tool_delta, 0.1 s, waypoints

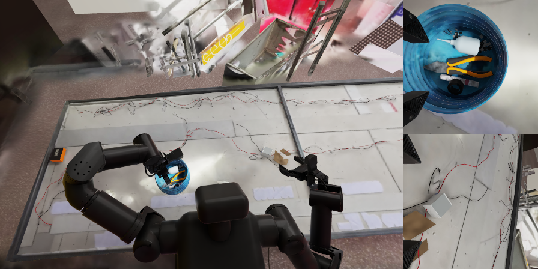R 484 1068 411, -34 62 71, 91 2 42, 103. L -194 1079 322, 3 100 0, 51 -1 -86, 71. Camera 1229, 1 88 48, 100 -1 0

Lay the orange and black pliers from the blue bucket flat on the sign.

L517498518499502502495
